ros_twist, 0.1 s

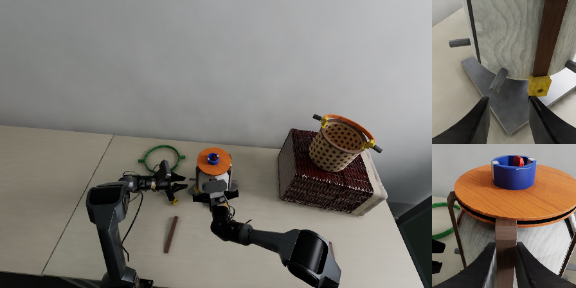R 359 53 199, 93 18 -31, 19 -98 0, 15. L 413 185 95, 35 -83 -43, -92 -40 1, 33. Camera -111 36 962, 66 2 -75, 6 -100 3

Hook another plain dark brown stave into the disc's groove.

right_twist: {linear: {x: 0.000, y: 0.000, z: 0.000}, angular: {x: 0.00, y: 0.00, z: 0.00}}
right_gripper: {position: 0.000}
left_twist: {linear: {x: 0.000, y: 0.000, z: 0.000}, angular: {x: 0.00, y: 0.00, z: 0.00}}
left_gripper: {position: 0.034}
